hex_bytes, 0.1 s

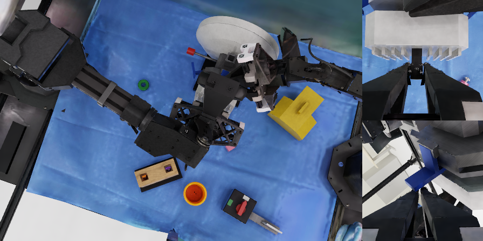R 94 672 222, -85 52 7, 41 75 -52, 0. L 71 721 174, 22 81 54, 93 1 -38, 12. Camera 911, 0 98 20, 100 0 0

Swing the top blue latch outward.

84A7D57E280680A804FFF800800800800800800FFF
